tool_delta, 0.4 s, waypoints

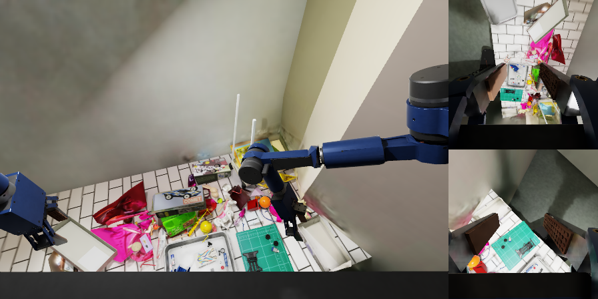R 260 716 269, 50 79 -35, -43 -12 -89, 66. L -383 501 189, -4 100 5, -37 -6 93, 50. Base. Camera 1129, 0 75 66, 100 0 0

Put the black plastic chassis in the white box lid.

R428512561501491532499 L451480600506500467493 B500500500
